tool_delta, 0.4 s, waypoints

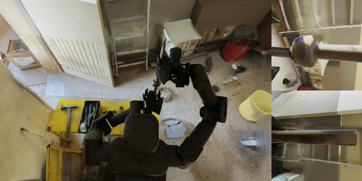R 157 649 632, -33 28 90, 94 0 35, 21. L 143 955 594, 22 23 95, 97 -1 -23, 79. Camera 1332, 1 85 53, 100 -1 0

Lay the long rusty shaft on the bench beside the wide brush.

R500501501500500500479 L453512506506498499501
